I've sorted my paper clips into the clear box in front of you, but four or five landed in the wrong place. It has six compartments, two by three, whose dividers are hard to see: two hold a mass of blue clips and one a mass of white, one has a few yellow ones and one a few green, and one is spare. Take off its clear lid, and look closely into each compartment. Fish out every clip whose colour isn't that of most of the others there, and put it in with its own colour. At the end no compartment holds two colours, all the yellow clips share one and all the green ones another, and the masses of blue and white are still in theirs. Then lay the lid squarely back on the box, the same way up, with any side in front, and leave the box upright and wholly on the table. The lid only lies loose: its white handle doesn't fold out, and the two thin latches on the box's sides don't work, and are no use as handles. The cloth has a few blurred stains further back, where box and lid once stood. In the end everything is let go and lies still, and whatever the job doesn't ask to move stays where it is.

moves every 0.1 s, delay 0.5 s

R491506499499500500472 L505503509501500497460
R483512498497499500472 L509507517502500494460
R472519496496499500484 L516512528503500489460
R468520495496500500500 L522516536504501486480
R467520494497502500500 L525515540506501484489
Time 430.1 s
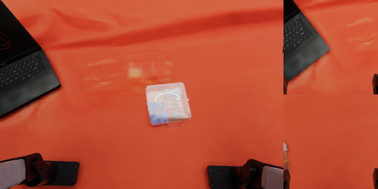C566 R591564301501589546600500497098 L416563307503588547600500494098

R468519495497503499500 L527513541507501483500
R468520496498504499500 L528511541508500482500
R468521497498504499500 L529511542508501481500
R479514498499505500500 L523507533507501485500
R479513498499505500500 L524507531506501485500
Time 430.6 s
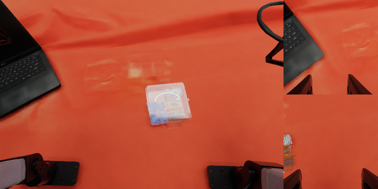C566 R580573299498592538600501503071 L420568316511587548599490495041

R475516499498504500500 L527507531506502484500
R468523497496503500500 L532511533505503482500
R475520498496503500500 L526509527504502485500
R476520499496504499500 L526509524504503484500
R474520499497504499500 L528508523504503484500
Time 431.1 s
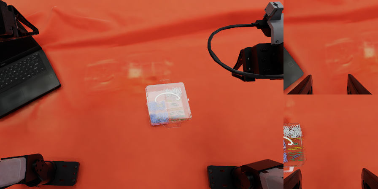C566 R567581297499594533600500504071 L428574328525581553596473495041

R467525497496502499500 L533511525504504482500
R475520498496502499500 L528509520503504485500
R476520499496503499500 L528509517502504484500
R473520499496503500500 L529507516503505484500
R466525497495502499500 L534510517502506482500
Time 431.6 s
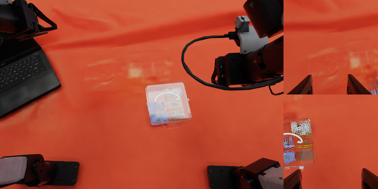C566 R556588296499596528600500505071 L436580336538575555591459493041

R474521497496502499500 L529509513501505485500
R474521497496502499500 L530510511501506484500
R473521496496502500500 L532509508501506483500
R469524495495501500500 L535511508501507482500
R471522495495501500500 L540516504499509480500
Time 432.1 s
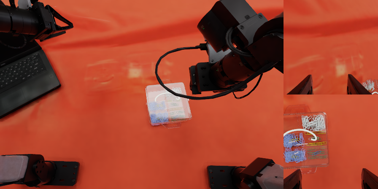C566 R542597294499598521600499506071 L446586343553565554581442490041

R476517496496502500500 L542516502498510478500
R483510498497502501500 L535510501499509481500
R490504499 L536509496498511481500
R494499501 L537508492498512480500
R496497500 L532507491498511483500
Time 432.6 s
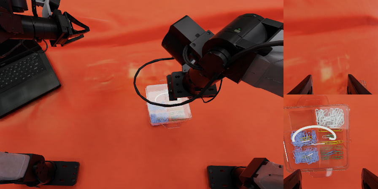C566 R531606293500599516600498507071 L457594345567556549569428488041

R497497500 L532511485496512483500
R497497500 L532510481496513482500
R497497500 L528507482497512484500
R498498500 L528509477495514484500
L527507473495515484500
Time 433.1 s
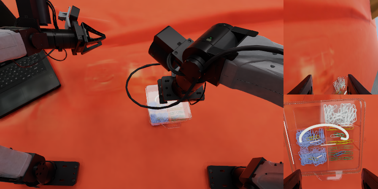C566 R528609292500599513600499506071 L468601344580545539553416488041

R500501498 L523505475496514486500
R501501498 L523507469494515487500
L521507467494516487500
L519506468494515488500
L516507469494514489500
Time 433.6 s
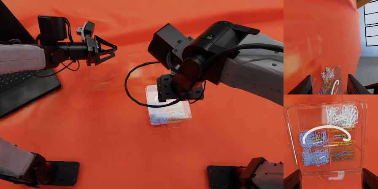C566 R527608293499599514600500505071 L479609336592531524534407490041

L513504473496513490500
L511502475497511491500
L509501479497510492500
L508500481498509494500
L506499486499508495500
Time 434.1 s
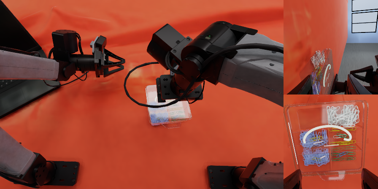C566 R527608293499599514600500506071 L486614325597521508521402496041

L505500486499507495500
L505502486498507496500
L505504485497507496500
L505503485497507496500
L504502487498506497500
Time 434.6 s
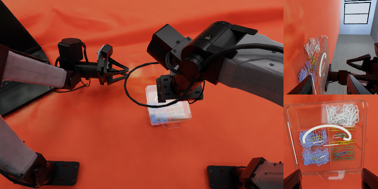C566 R527609293499599513600500506071 L489615319599514499514401499041

L502501489499505497500
L502500492500504498500
L501501493500504498500
L501502494499504499500
L501502494499504499500
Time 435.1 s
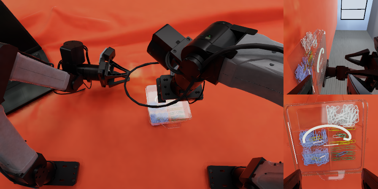C566 R527609293499599513600500506071 L490616316599511495511401501041

L501502495499503499500
L501501497
hold
hold
hold
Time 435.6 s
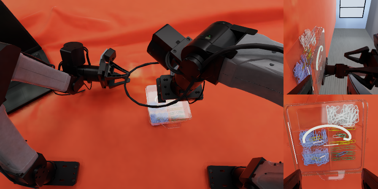C566 R527609293499599513600500506071 L490616315599510493510400500041

hold
hold
R509504503498499499460 L504506497501501500500
R519509505497499499460 L508513492501503500500
R530516507495498499460 L511519489501504500500
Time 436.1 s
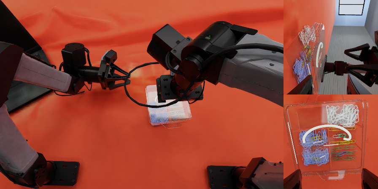C566 R527609293499599513600500506071 L490616314599509490509400502041

R538521508493497499475 L511520487501504500500
R538520509493495500484 L510518487502504500500
R522511507496494502500 L506511491502502500500
R519513506497493502500 L506508492502502499500
R518516505497493502500 L505506492502502499500
R520520504496494501500 L506507492
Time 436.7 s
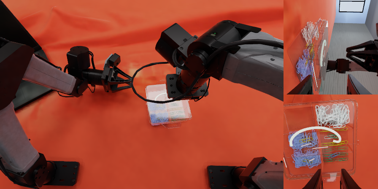C566 R536613294503600507600497503009 L494622311599509486509400502041

R516516504497496501500 L504505493500502500500
R506517502498495501500 L505504493
R500520500498495501500 L505504493500502501500
R498522499498496501500 L506505492
R498521499498498500500 L505505493499502501500
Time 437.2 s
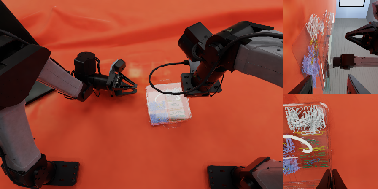C566 R545617297502600502600498506004 L496625308598509482509400500041

R498517500 L503505495
R498515500 L503506495499501501500
R499514499 L504505494
R499515498 L505505493499502501500
R499515498 L505505493
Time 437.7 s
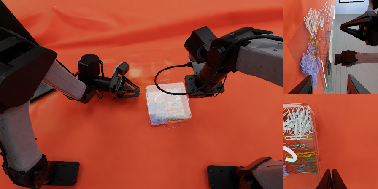C566 R548622298501600501600498508004 L499626305597509479508400498041

R499513498 L503504496
R499510498 L501504499
R499508498 L500503500
R500508497 L499503501
R500508497 L499503501
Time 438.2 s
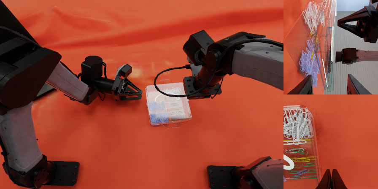C566 R548626298501600501600499508004 L501627302597509475508400498041

R500508497 L499503501
R500506497 L500502501
R500504498
hold
hold
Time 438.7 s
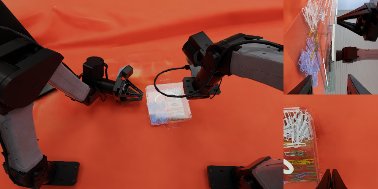C566 R548626299501600502600499508004 L501627301596509475509400499041

hold
hold
hold
hold
hold
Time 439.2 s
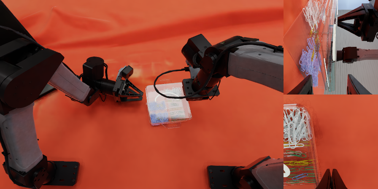C566 R548628298501600500600499508004 L501627301596509475509400499041

R500500500500500500540
R500500500500500500540
R500500500500500500540
R500500500500500500540
R500500500500500500537
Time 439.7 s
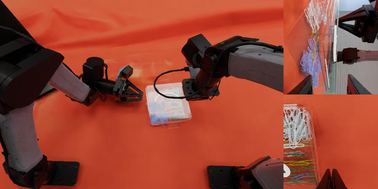C566 R548628298501600500600499509004 L502628302597509476509400499041

R500500500500500500518
hold
hold
hold
hold
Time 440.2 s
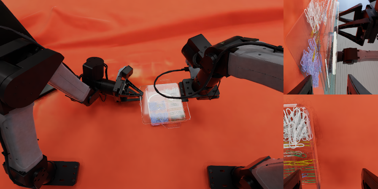C566 R548628298501600500600499509077 L502628302597509476509400499041

R500489500500499500460
R500479499500499501460
R484467495503499501460
R467456493507499502481
R459459491509499502490
R464466491509502502500
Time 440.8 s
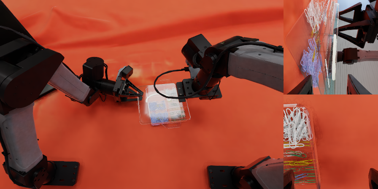C566 R548628298501600500600499509070 L501628302597509476509400499041

R477477494507505501500
R484482496506506500500
R486482500507506500500
R488482502507504501500
R490484503506504501500
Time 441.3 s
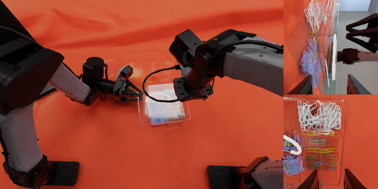C566 R535619295499600504599501517031 L501628302597509476509400499041

R492485503506504501500
R491485503506504501500
R490485503506503501500
R490485503506503501500
R492486504506503501500
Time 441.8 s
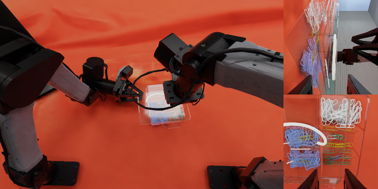C566 R530617292499600507599500514031 L501628302597509476509400499041

R495488504505503501500
R497489505504503500500
R498489505504503501500
R498489505504502501500
R498490505504502500500
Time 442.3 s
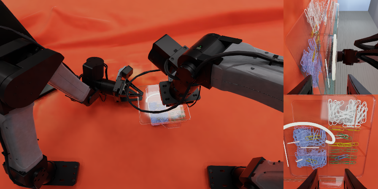C566 R527616292499600510599500514031 L501628302597509476509400499041

R498490504504502500500
R498491504503502501500
R500493502
R501496501
R501496501
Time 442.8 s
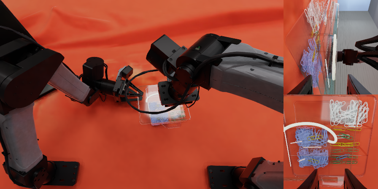C566 R526615292499599511599499513031 L501628302597509476509400499041

R500496501
R500496501
R500498501
hold
hold
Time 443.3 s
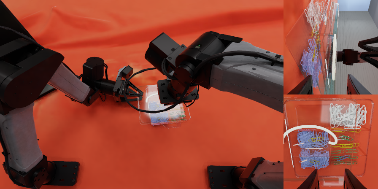C566 R526614292500599512599499512031 L501628302597509476509400499041

hold
R500500500500496500500 L499500500500501499468
R500500500500493500500 L499500500500501499468
R500499501499486499500 L500500499500501500483
R500498501499480499500 L500501499500501500495
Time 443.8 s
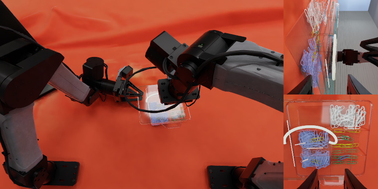C566 R526613293499599513599500512031 L501628302597509476509400499041

R501498501498476499500 L500501499500501500495
R501498501498473500500 L500501500500500500495
R501499500497471500500 L500501500500500500504
R500498500497470500500
R499498500498469501500 L499490501
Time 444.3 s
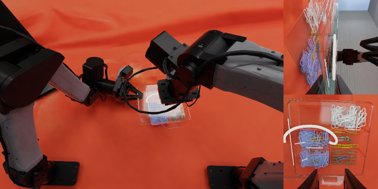C566 R526612293499599514598499518031 L502627302597509476509400499015

R499499500498469501500 L499480502
R499500499497469501500 L496470508499496500500
R499500499497469501500 L493462515500493500500
R498500499498470501500 L485468527500487500500
R498501499498472501500 L478477538500481500500
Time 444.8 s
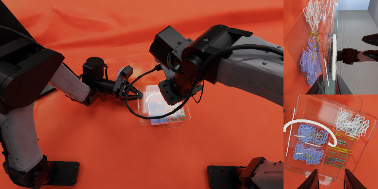C566 R527611294496599512589498545031 L501627301596509475509400499015

R498502498497476501500 L479486536499481501500
R499502499497478501500 L478487537500480500500
R499503499497478501500 L477484539502479500500
R499505498497479501500 L477483538504480499500
R498505498497479501500 L473482540504479499500
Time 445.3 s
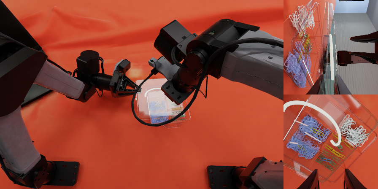C566 R527611295493599509567498574031 L498619307598509482509400500014

R498506498497478501500 L472481540505478499500
R498506498497479501500 L472481537505479499500
R498506498496479501500 L469480537505479499500
R498507498496478501500 L466479537505478499500
R498508498496479501500 L466478536506479499500
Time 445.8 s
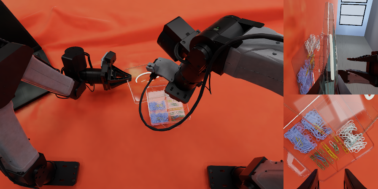C566 R528610296491599508548497588031 L489619319599511504510401506014

R498509498496480501500 L467477533506480499500
R497510497495482501500 L471476528506482499500
R497510497495483501500 L475475524507484499500
R497510497495486501500 L478475521507486499500
R498509497495488501500 L481476518507488499500
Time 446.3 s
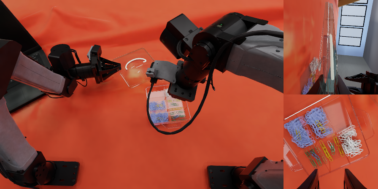C566 R528609297490599507529496596031 L479619330596512525510401509014

R498508497495491501500 L485477514507491499500
R497509497495490501500 L487477512507492499500
R497509496495490501500 L488477512507492499500
R497510496495489501500 L487476513507492499500
R498509496495489501500 L486476513507492499500
